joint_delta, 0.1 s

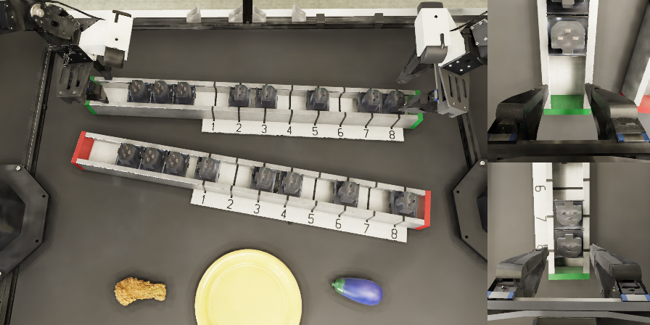R joints -61 -15 50 28 44 -76, 209 -279 89, 5 43 -90, 100 -8 2, 52. L joints 55 -2 38 -10 50 65, 242 271 61, -2 -17 -99, -100 5 1, 45. Camera -119 10 684, 32 0 -95, -1 -100 -1

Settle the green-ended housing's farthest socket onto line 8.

R512517517516476483500 L499498522493479510499
